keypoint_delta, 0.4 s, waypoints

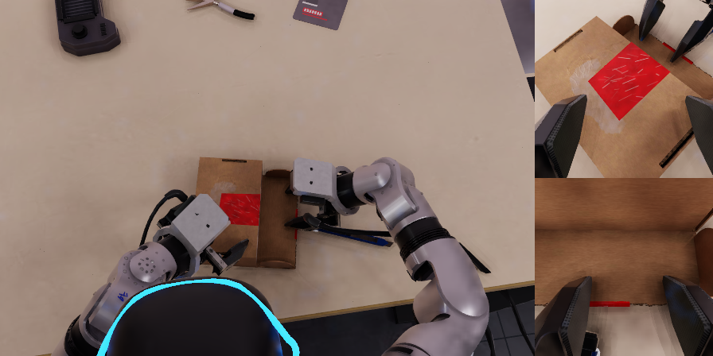R 45 802 292, -73 68 2, 3 1 100, 51. L -52 736 243, 54 60 59, 68 11 -73, 72. Camera 815, 1 92 39, 100 -1 0

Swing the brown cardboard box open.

R504509496502502493505506502 L561487512468539494489483517
